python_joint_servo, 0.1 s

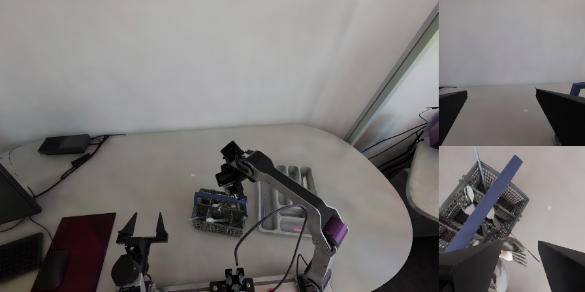R joints 40 105 103 -61 -5 -68, 337 -9 240, 29 33 -90, 89 25 38, 45. L joints 4 0 2 -1 8 0, 236 284 224, 100 -6 3, -6 -100 -2, 87. Camera -56 38 906, 66 -4 -75, -8 -100 -2
right.servo_j([0.694, 1.832, 1.796, -1.071, -0.090, -1.187])
right.gripper.move(0.045)
left.servo_j([0.072, 0.008, 0.035, -0.012, 0.143, 0.001])
left.gripper.move(0.087)

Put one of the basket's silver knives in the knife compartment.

right.servo_j([0.720, 1.920, 1.930, -1.173, -0.007, -1.310])
